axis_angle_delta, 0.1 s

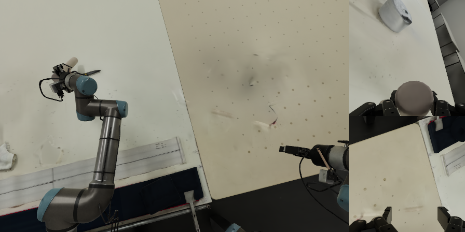R 447 -493 372, 30 30 -91, 29 88 38, 75. L 1008 465 258, 54 66 -52, 66 5 75, 51. Camera 424 -1 1175, 29 -8 -95, -18 -98 3

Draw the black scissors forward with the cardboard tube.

right position: 0.0 0.0 0.0; gripper: 7.4
left position: -0.4 -0.2 -3.2; rotation: -0.06 1.00 0.00 0.9; gripper: 1.1
